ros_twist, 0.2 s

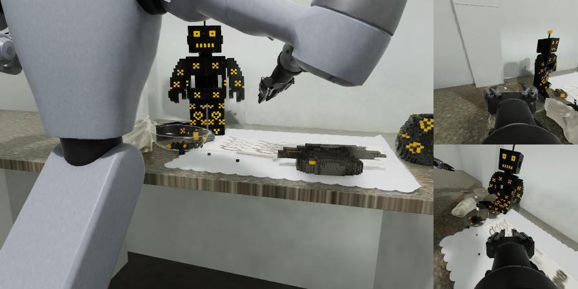R 361 -309 164, 69 44 -57, 65 -73 22, 25. L 416 330 221, 92 -26 -29, -27 -96 -1, 90. Camera -607 -448 270, 93 27 -24, 28 -96 0

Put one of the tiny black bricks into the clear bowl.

right_twist: {linear: {x: -0.052, y: 0.023, z: -0.040}, angular: {x: -0.46, y: 0.18, z: 0.53}}
right_gripper: {position: 0.024}
left_twist: {linear: {x: 0.000, y: 0.000, z: 0.000}, angular: {x: 0.00, y: 0.00, z: 0.00}}
left_gripper: {position: 0.090}
